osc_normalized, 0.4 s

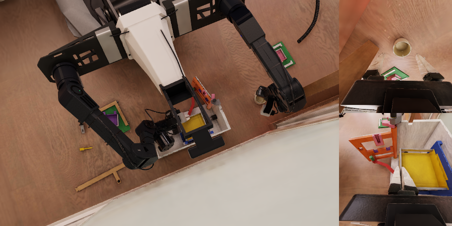R 201 31 141, 2 87 -49, 100 -4 -4, 4. L 259 423 77, 0 1 -100, -67 -74 -1, 74. Camera 328 -115 1494, -13 6 -99, 42 91 0

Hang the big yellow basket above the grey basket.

[-0.002, 0.003, -0.011, 0.000, -0.041, -0.001, 1.00, 0.000, 0.000, 0.000, 0.000, 0.000, 0.000, -0.47]
